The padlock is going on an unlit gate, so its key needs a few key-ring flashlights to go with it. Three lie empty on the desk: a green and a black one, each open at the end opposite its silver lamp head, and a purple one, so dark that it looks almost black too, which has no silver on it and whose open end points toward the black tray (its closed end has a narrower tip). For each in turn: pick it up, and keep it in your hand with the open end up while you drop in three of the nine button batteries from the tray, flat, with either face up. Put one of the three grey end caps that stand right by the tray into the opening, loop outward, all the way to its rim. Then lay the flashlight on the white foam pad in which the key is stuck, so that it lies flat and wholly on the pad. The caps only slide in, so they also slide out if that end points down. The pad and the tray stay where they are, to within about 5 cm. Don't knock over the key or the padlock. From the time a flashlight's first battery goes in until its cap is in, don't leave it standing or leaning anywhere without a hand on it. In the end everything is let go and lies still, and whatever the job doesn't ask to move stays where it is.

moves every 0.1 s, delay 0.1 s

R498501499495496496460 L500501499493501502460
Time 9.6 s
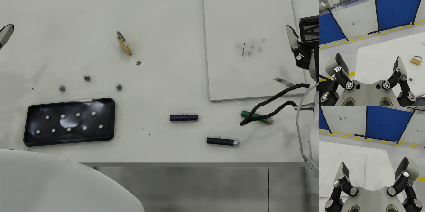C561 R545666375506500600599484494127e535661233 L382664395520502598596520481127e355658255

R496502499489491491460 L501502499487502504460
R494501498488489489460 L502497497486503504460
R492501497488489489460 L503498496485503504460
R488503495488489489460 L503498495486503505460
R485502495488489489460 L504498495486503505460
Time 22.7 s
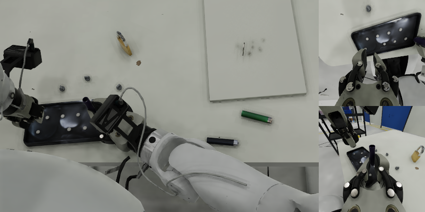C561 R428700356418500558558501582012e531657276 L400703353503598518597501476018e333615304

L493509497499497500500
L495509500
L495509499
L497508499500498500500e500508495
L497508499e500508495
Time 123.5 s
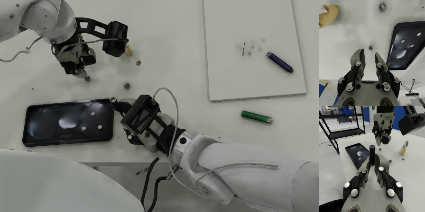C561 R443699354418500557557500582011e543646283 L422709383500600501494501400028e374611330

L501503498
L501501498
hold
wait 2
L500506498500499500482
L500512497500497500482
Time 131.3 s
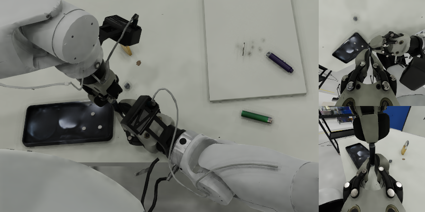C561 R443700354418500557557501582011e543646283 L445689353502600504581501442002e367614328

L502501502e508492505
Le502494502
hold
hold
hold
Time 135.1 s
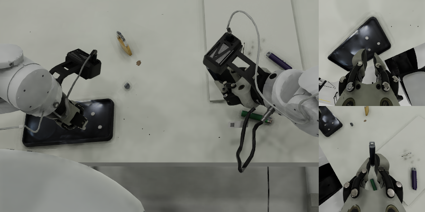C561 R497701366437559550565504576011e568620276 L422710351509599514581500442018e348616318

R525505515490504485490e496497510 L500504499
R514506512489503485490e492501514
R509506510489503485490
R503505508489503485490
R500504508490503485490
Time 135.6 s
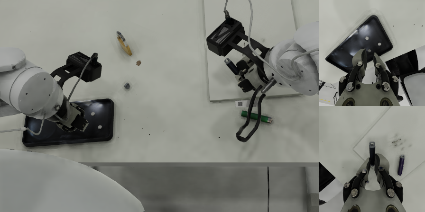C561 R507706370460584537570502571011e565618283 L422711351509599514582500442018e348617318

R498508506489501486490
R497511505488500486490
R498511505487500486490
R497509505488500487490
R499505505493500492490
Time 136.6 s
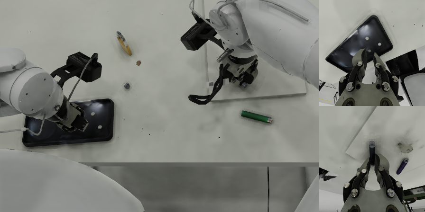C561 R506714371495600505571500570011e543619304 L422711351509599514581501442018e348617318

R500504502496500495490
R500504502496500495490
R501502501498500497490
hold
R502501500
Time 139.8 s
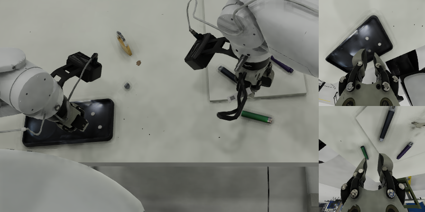C561 R513704358500600500550500587029e554612298 L422711351509599514581501442018e348617318

R507504483500492501500e512493490
R505505490501494500500
R502507495501496500500
R500508496500497501500
R499507496
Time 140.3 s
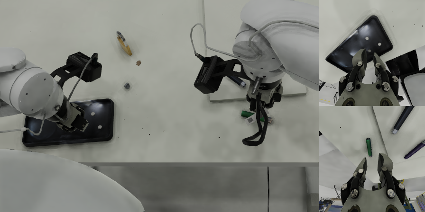C561 R517708351500600500540500592029e559611294 L422711351509599514581501442018e348617318

R500506497500498500500
R500505498
R500505498500498501500
R499505498
R500503499
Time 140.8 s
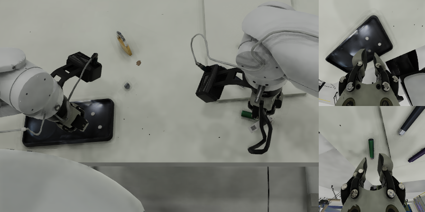C561 R517711349500600500537500593029e559612293 L422711351509599514581501442018e348617318

hold
R499498502
R499498501
R499498501
R498498501
R498498501
R498499501
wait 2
R497505501500498500500 L499504500501500500500
R496511502 L498509500
R498514500 L498511499
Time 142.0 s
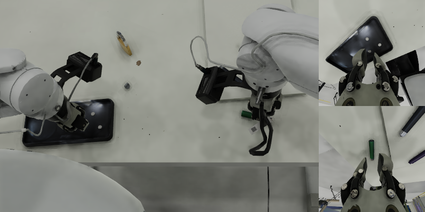C561 R516712350499600501536500593029e559612293 L422712351509598515581501442018e348617317

R500515498 L499510499
R501511498 L500508500
R501508498 L499508499
R501505498 L499505499
R501503498 L499502499
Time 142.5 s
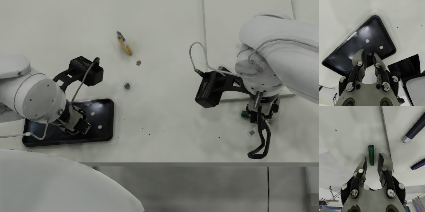C561 R516717350499600501535500594029e557614295 L422716352509598515582501442018e349619317

R501502498499499499470 L500501500500500500482
R501502498499499499470 L500501500500500500482
R502502499500500500482 L500501499500500500492
R502501499500500500490 L500500499500500500494
R502501499500500500490 L500500499500500500495
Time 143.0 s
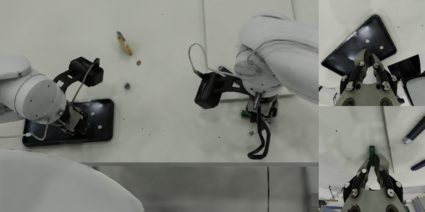C561 R516717350499600500535500594010e557614295 L422716352509598515582501442007e349619317

R501501499500500499490 L500500499500500500494
R501495499 L500497499
R501489498 L500493500
R497480501502501505490 L499486501
R494474504505502510490 L499481502
R490475504508502514490 L500477502
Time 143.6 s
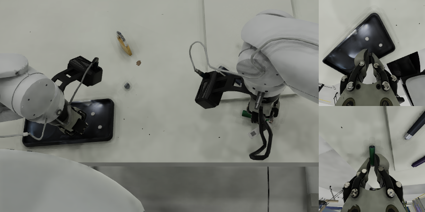C561 R516713349496600501535500594010e560613292 L422713351509599514581501442007e348618317

R487477503509502517490 L501476502
R484480502509503518490 L501472502
R483483501508503517490 L501467502
R479485500508503517490 L501463503
R477486501509503517490 L502462503
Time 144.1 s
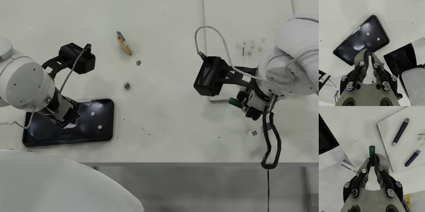C561 R507703350468593517540497592010e568611281 L422701350509599514581501442007e345612317

R475488500509502517490e508509481 L504462503e496491499
R474490500508502517490e506511483 L507463503e499493501
R473492499507503518490 L517470504
R472493499508503517490 L526476503
R472495499508502517490 L534483502
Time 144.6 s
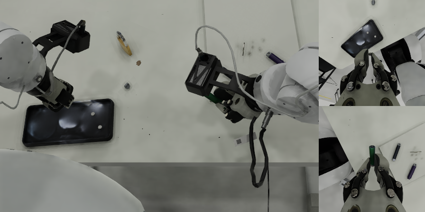C561 R494698351444576533545495589010e571615273 L426685351509599514582501442007e346608319

R471495499508502517490 L535488503
R473498500508503517490 L536493502
R472499499508502517490 L537494502
R474501499507502517490 L537496502
R475502499507502517490 L537496502
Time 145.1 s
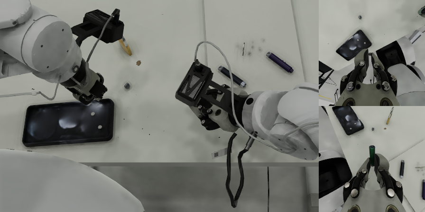C561 R480696351426549546551495586010e569621271 L443681351509599515582501442007e359608327

R478504499508503517490 L537498502
R480505499507503516490 L536498502
R487505499504501510490 L523498501e522494507
R490503500504501509490 L519499500e518494506
R491501502506502511490 L517501503
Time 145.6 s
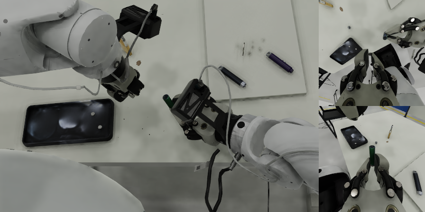C561 R471697351419524553555498584010e564631273 L458681351509599514581501442007e374608331

R490504501505502511490e486522498 L519502501
R494502501503501506490 L511501501
R496502502503501506490 L509502500
R497501503504501507490 L509503500
R496503502503501507490 L510503500
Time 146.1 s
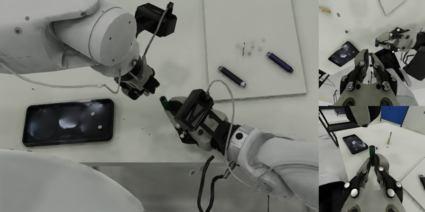C561 R468698351418508556556499583010e559638273 L464681352509598515581501442007e380608332

R496502502503501506490 L508503500
R497501502502501505490 L506502500
R498500502 L504504500e506496501
R499498502 L504505501e505497501
R499496503 L503505502
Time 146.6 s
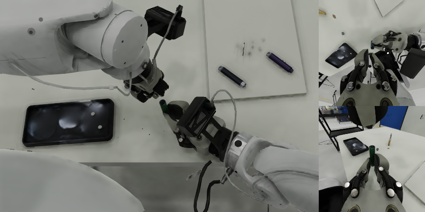C561 R467700351418501557557500582010e555643274 L467683351509599514581501442007e383608332

R500496503 L502502501
R500496503
R499497502
R499498501
hold
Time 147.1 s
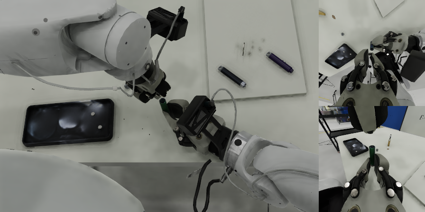C561 R467700352418500558558501582010e555643274 L468684351509599515582501442007e385609332

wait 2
L502504500
L504508500
L504509499
L502506498
L501505499
L501507500
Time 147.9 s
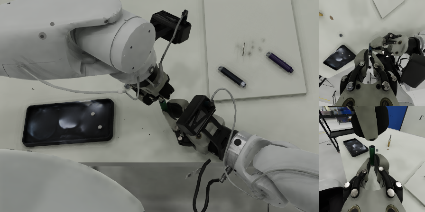C561 R467699352418500558558501582010e555643274 L469687351509598515582501442007e386610332

L500508500
L500507499
L500506499
L500503499
hold
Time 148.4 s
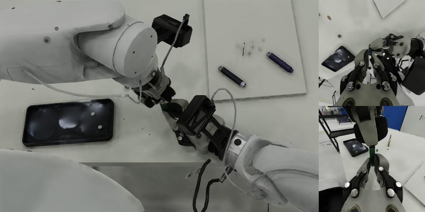C561 R467699352418500558558500582010e555643274 L469690351509598515582501442007e386612331

hold
hold
L500500500500500500514
L500500500500500500513
L500500500500500500510
hold
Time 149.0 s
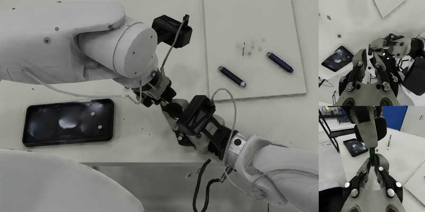C561 R467699352418500558558500582010e555643274 L469690351509598515582501442018e386612331

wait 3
L500496500
L500492500
L486495499
L471500499
L462508500
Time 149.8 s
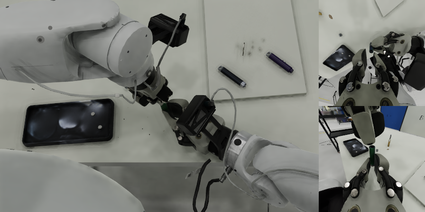C561 R467699352418500558558500582010e555643274 L466688351509598515581501442018e383611331

L462513499
L464514498
L465515498
L466517498
L466518498e472511486
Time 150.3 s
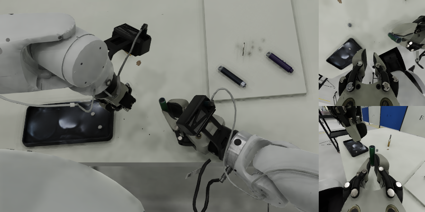C561 R467699352418500558558500582010e555643274 L449694352510598515581501442018e367612328

L468520498e476512486
L473520497
L478518498
L482515498
L489509498
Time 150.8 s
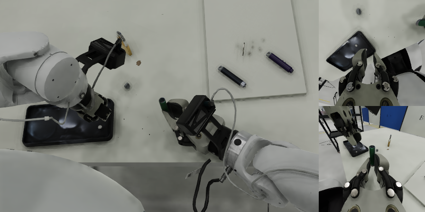C561 R467699352418500558558500582010e555643274 L436703352509598515581501442018e357616323

L493508499
L496509499
L494511499
L495509500
L495508500
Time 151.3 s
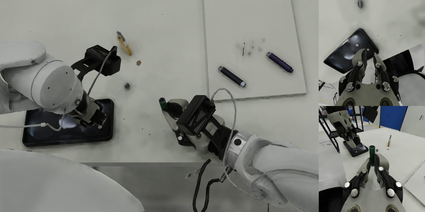C561 R467699352418500558558500582010e555643274 L433707351510598515581501442018e355618322

L496508500
L495508500
L496506500
L497504501
L498502501
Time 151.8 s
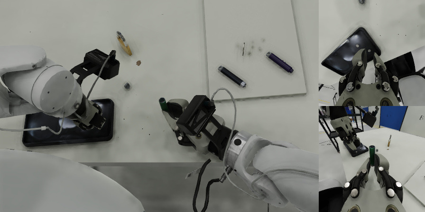C561 R467699352418500558558500582010e555643274 L432711351509598515581501442018e355619321

hold
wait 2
L498509500
L497518499
L498517497
L500510498
